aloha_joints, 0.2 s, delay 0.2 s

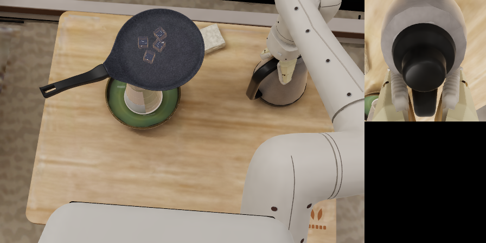R joints 2 47 13 59 -6 80 -112, 649 -215 175, -7 8 -99, -79 -61 1, 64. Camera 147 -27 1333, 29 2 -96, 7 -100 0
[0.038, 0.813, 0.234, 1.028, -0.105, 1.394, -1.963, 0.44]

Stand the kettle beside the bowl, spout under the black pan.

[0.040, 0.813, 0.230, 1.030, -0.102, 1.392, -1.964, 0.16]
